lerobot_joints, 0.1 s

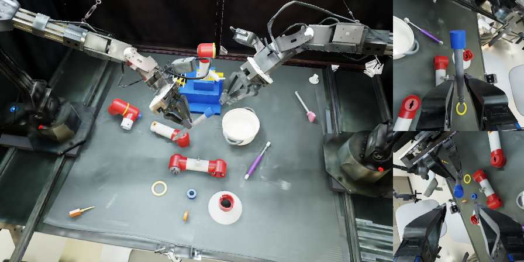R joints -19 -16 29 51 46 -1, -1 -61 259, -35 71 -61, 57 -36 -74, 43. L joints 7 -6 32 -57 30 36, -40 28 195, -36 -71 -61, -87 1 50, 12. Camera -426 -59 777, 53 9 -84, 15 -99 -2
{"right_j1.pos": -18.7, "right_j2.pos": -16.2, "right_j3.pos": 28.6, "right_j4.pos": 50.6, "right_j5.pos": 45.9, "right_j6.pos": -0.6, "right_grip.pos": 69, "left_j1.pos": 6.7, "left_j2.pos": -6.0, "left_j3.pos": 31.7, "left_j4.pos": -56.7, "left_j5.pos": 30.1, "left_j6.pos": 35.9, "left_grip.pos": 19}

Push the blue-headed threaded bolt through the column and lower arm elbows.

{"right_j1.pos": -16.4, "right_j2.pos": -13.6, "right_j3.pos": 28.0, "right_j4.pos": 51.4, "right_j5.pos": 43.2, "right_j6.pos": -1.2, "right_grip.pos": 59, "left_j1.pos": 6.7, "left_j2.pos": -6.0, "left_j3.pos": 31.7, "left_j4.pos": -56.7, "left_j5.pos": 30.1, "left_j6.pos": 35.9, "left_grip.pos": 0}
